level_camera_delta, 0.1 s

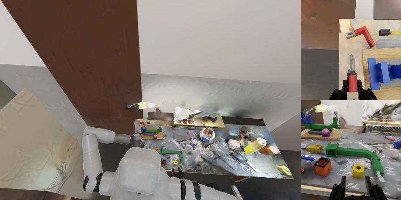R 229 1156 268, -6 22 97, 100 -3 7, 40. L -90 1148 573, 1 79 61, 100 0 -2, 19. Camera 1193, 2 76 65, 100 -2 0

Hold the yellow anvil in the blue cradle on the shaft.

R502505499498505501501 L500500500500500500486
